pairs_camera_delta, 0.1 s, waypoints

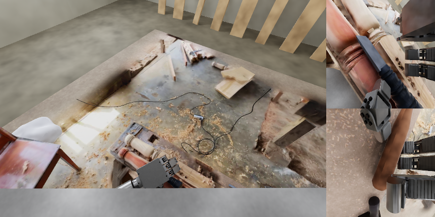R 465 444 725, 0 62 79, -73 54 -43, 26, tips -59 -72 132, -65 -107 131, -38 -118 124, -6 -90 64. L 12 300 729, 14 44 89, 59 -76 28, 45, tips -57 82 128, -63 132 123, -41 158 128, -11 105 32. Base. Camera 861, 0 -61 -79

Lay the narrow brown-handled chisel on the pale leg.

R: position x=+0 y=-31 z=-40 rotation rx=+0.4 ry=-0.3 rz=-0.4 grip=-15 thumb thumb_x=+0 thumb_y=+0 thumb_z=+0 index index_x=+0 index_y=-1 index_z=+1 middle middle_x=+0 middle_y=+0 middle_z=+0 ring ring_x=+0 ring_y=+0 ring_z=+0 | L: position x=-10 y=-32 z=-26 rotation rx=+0.2 ry=+0.5 rz=+0.0 grip=+7 index index_x=-1 index_y=+3 index_z=+1 middle middle_x=-2 middle_y=+3 middle_z=+1 ring ring_x=+0 ring_y=+0 ring_z=+0 | base forward=+0 left=+0 turn_left=+0.0
